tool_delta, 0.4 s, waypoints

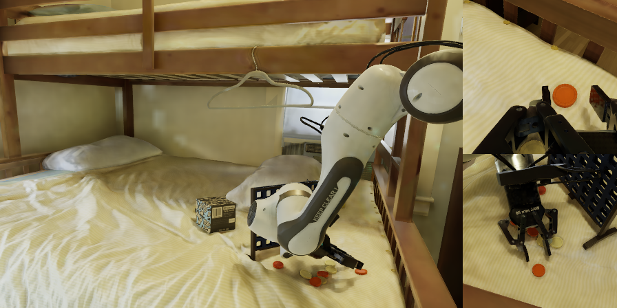R 366 448 743, 87 47 14, 23 -14 -96, 48. Camera 572, 1 19 98, 100 -4 0

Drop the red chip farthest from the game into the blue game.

R491500529500496499499
